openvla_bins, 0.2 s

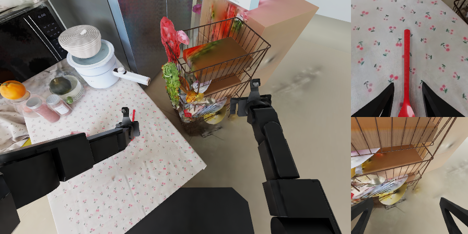R 288 -73 648, 7 -43 90, 99 -8 -12, 99. L -220 45 794, -5 -17 98, 100 -7 4, 41. Base. Camera 733, 0 -50 -86

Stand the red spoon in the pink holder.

128 128 128 128 128 128 252 128 129 131 128 128 128 110 128 128 128
